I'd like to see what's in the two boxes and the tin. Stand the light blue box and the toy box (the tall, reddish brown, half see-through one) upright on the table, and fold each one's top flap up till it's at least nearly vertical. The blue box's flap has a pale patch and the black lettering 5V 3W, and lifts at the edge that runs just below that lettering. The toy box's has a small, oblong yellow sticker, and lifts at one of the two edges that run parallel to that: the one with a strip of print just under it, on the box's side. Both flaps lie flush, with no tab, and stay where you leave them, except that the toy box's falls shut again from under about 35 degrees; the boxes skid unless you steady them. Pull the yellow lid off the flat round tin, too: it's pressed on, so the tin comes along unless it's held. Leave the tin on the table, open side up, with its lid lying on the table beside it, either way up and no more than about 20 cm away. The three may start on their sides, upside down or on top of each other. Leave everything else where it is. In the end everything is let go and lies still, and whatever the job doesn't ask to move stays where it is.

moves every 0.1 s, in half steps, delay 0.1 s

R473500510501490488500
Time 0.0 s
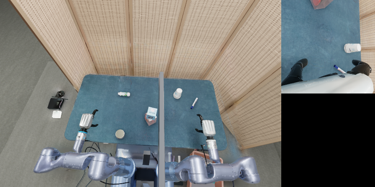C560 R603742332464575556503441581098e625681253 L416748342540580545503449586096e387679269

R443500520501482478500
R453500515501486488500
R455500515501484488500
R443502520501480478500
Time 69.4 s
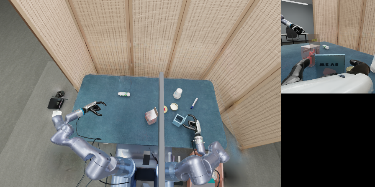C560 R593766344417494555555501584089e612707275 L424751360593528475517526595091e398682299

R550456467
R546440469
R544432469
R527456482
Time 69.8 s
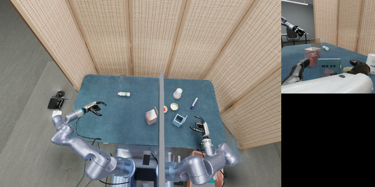C560 R603756337416495555555500584089e617699272 L424751360593528475517526595092e398682299

R510486493
hold
hold
hold
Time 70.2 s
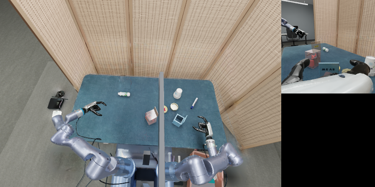C560 R606752336417495555555500584089e619695271 L424751360593528475517526595092e398682299

hold
hold
hold
hold
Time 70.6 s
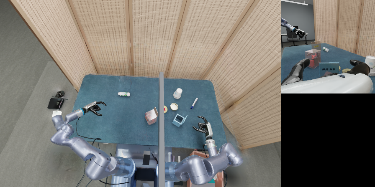C560 R606752336417495555555500584089e619695271 L424751360593528475517526595092e398682299

hold
hold
hold
hold
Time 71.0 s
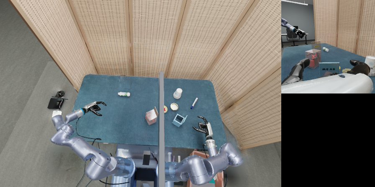C560 R606752336417495555555500584089e619695271 L424751360593528475517526595092e398682299

hold
hold
hold
hold
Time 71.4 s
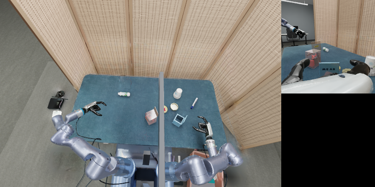C560 R606752336417495555555500584089e619695271 L424751360593528475517526595092e398682299

done
